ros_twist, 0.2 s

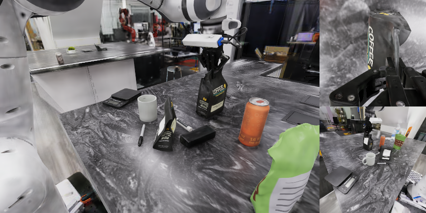R 670 -86 181, 18 -2 -98, 12 99 1, 10. Camera 27 -371 386, 66 60 -46, 66 -75 -3

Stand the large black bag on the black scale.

twist: {linear: {x: 0.002, y: 0.000, z: 0.107}, angular: {x: 0.00, y: 0.00, z: 0.00}}
gripper: {position: 0.000}
